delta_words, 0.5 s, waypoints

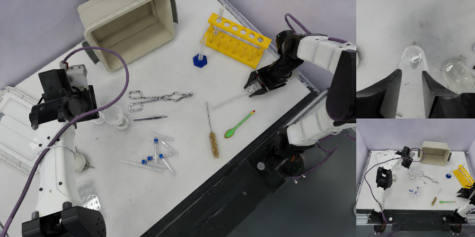R 258 774 298, -24 96 -11, -44 -1 90, 33. L -288 712 199, -8 91 41, 98 0 18, 28. Camera 791, -1 97 24, 100 1 0

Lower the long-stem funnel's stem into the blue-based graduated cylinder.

R up 50 tipaway 0 close 16 L right 20 up 70 away 20 tipaway 5 cw 2 tipright 1 close 1
